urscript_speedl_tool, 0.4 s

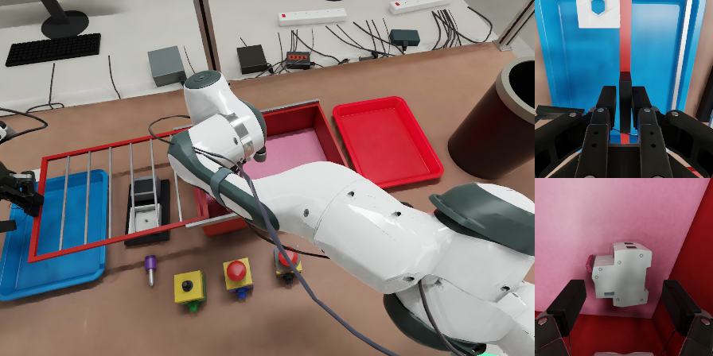R -98 729 360, 7 99 -13, 47 -15 -87, 82. L -580 641 292, 0 100 0, 97 0 25, 17. Camera 790, -1 88 48, 100 1 0

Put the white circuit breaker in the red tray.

speedl(in_tool([0.002, -0.003, 0.030, 0.00, 0.00, 0.00]), a=5) # right
rq_move(0) # right
speedl(in_tool([0.000, 0.000, 0.000, 0.00, 0.00, 0.00]), a=5) # left
rq_move(205) # left
